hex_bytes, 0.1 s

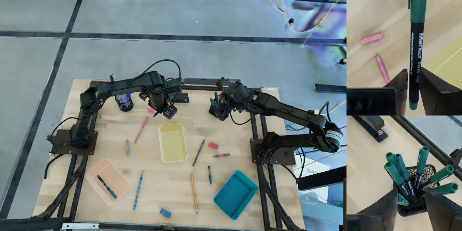R 257 874 479, -30 80 52, 75 -15 65, 27. L -61 894 444, 2 100 0, 78 -1 -63, 11. Camera 1039, 1 91 42, 100 -1 0

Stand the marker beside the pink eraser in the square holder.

800800800800800800A9F82386481E79587088CFFF
